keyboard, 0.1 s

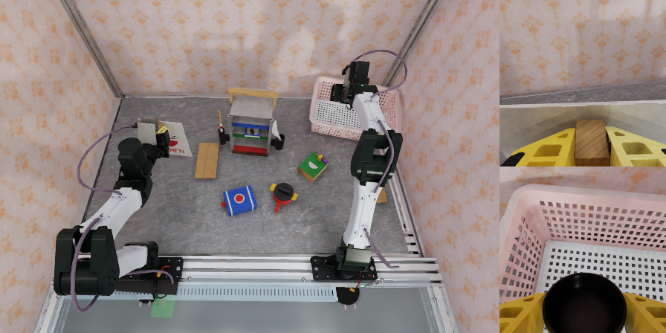R 366 787 784, 9 71 70, 99 0 -13, 50. L -283 709 551, 13 15 98, 99 0 -13, 18. Camera 939, 1 86 50, 100 -1 0

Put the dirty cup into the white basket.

R> d4 f7 w8 x6 L> x18
